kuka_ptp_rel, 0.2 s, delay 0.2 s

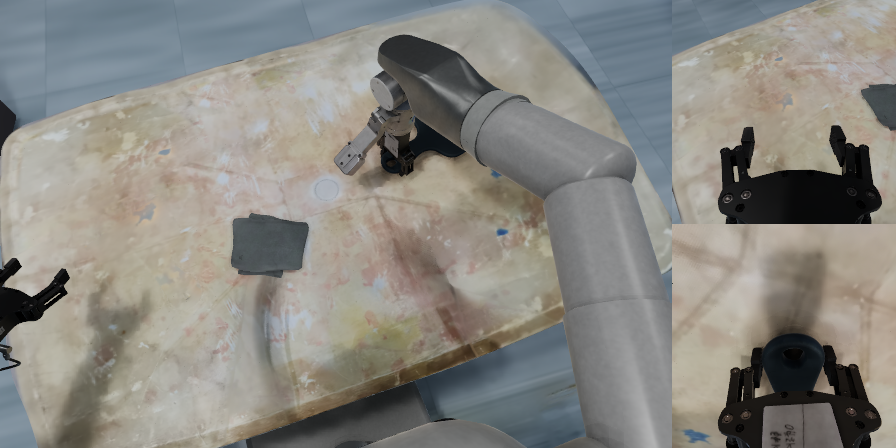R joints 87 19 -125 -39 21 -3 65, 564 -273 20, 2 -8 -100, 95 32 -1, 55. L joints 21 49 -29 -111 -39 34 -41, 446 349 209, 79 -46 -41, -50 -86 0, 69. Camera 127 3 820, 38 -13 -91, -32 -95 0

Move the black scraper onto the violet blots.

R: PTP_REL {A1 -0.10, A2 -0.30, A3 0.04, A4 0.60, A5 0.10, A6 -0.12, A7 0.23}
R: GRIP(69.7)
L: GRIP(69.5)
